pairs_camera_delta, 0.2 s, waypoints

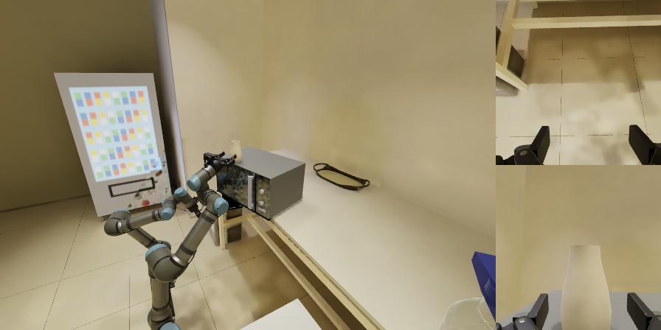R -105 -65 1307, 57 -54 62, 81 21 -55, 88. L -356 418 1719, 43 73 52, 45 33 -83, 87. Camera 1091, 0 -93 -37

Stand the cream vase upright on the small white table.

R: position x=+10 y=-5 z=+12 rotation rx=-0.1 ry=+0.0 rz=+0.1
